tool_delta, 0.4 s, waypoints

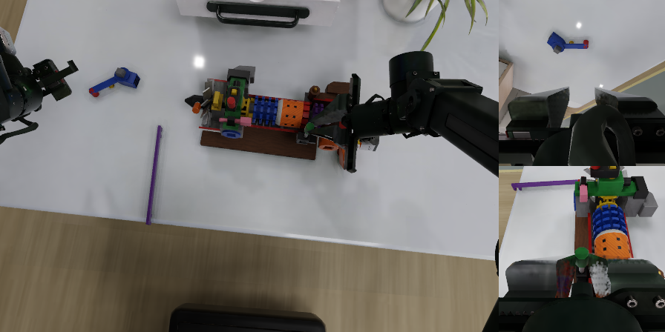R 118 619 227, -76 64 10, 14 1 99, 14. L -346 562 281, -10 83 55, -91 15 -39, 35. Camera 773, 0 97 24, 100 0 0

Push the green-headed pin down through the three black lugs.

R490500508500500500486 L500500500500500500501
